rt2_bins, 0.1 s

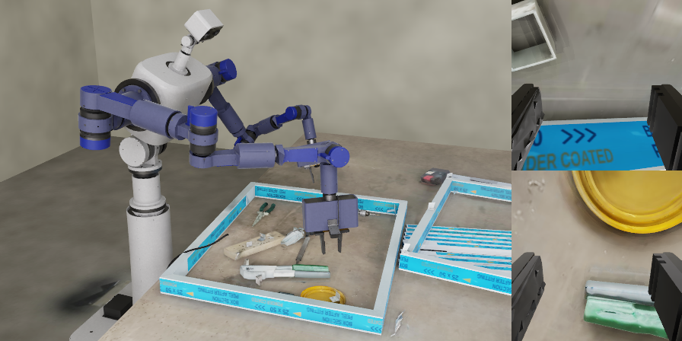R 736 -261 134, 10 -7 -99, -88 -48 -5, 39. L 516 430 68, 30 -24 -92, 93 27 23, 40. Base. Camera 1035 -1619 871, -34 88 -34, 93 36 0

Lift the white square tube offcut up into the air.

0 128 128 128 128 128 128 135 123 130 124 120 137 138 131 128 128 128
